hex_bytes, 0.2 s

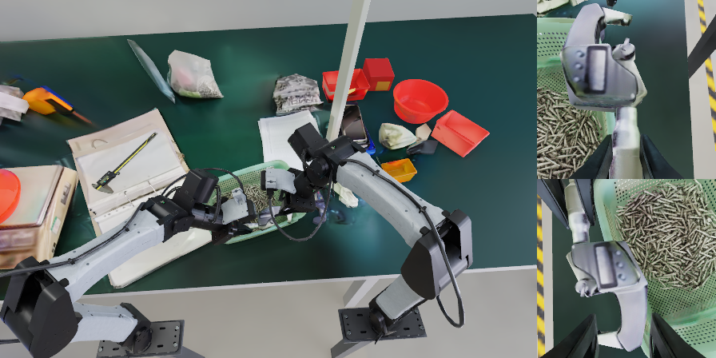R 22 687 392, -50 86 -2, -2 0 100, 36. L -71 725 351, 71 69 13, 18 0 -98, 18. Camera 882, -2 82 57, 100 2 0

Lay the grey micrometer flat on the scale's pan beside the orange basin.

8258387737CB80D85B9EF76A77874A8DB80E74AFFF
